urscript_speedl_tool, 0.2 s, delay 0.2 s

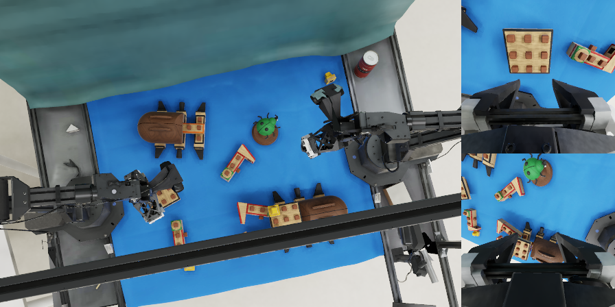R 225 1133 262, -31 95 0, 87 28 40, 66. L -248 1280 129, 0 100 0, 51 -1 -86, 55. Camera 1399, 0 98 21, 100 0 0

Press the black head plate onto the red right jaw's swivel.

speedl(in_tool([0.000, 0.000, 0.000, 0.00, 0.00, 0.00]), a=5) # right
rq_move(4) # right
speedl(in_tool([-0.002, -0.001, -0.002, 0.00, 0.00, 0.00]), a=5) # left
rq_move(46) # left
